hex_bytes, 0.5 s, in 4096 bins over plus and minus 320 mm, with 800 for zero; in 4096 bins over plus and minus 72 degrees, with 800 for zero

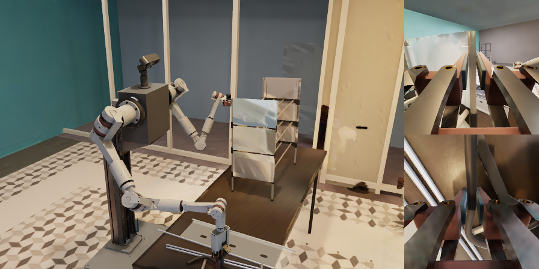R 78 1090 1284, 0 100 0, -70 0 -71, 12. L 174 545 2009, 8 -14 -99, -99 5 -9, 13. Camera 1114, 0 34 94, 100 0 0

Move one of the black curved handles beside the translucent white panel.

7F67FD6ED801801803FFF800800800800800800FFF
